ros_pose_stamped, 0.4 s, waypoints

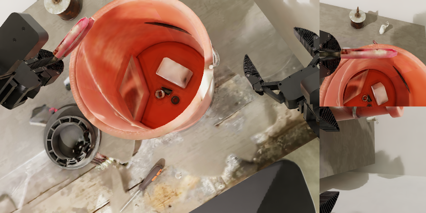R 477 -221 148, 95 15 -27, 16 -99 1, 105. L 543 193 317, 39 -12 -91, -87 -38 -32, 9. Camera 284 -104 855, 19 21 -96, -30 -92 -26
right_pose: {position: {x: 0.4774, y: -0.2206, z: 0.1481}, orientation: {x: -0.794, y: -0.067, z: -0.602, w: 0.046}}
right_gripper: {position: 0.1052}
left_pose: {position: {x: 0.5434, y: 0.1929, z: 0.3167}, orientation: {x: -0.807, y: 0.552, z: -0.201, w: 0.061}}
left_gripper: {position: 0.0092}

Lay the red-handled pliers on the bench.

left_pose: {position: {x: 0.5958, y: 0.3044, z: 0.2812}, orientation: {x: -0.778, y: 0.536, z: -0.273, w: 0.184}}
left_gripper: {position: 0.0000}
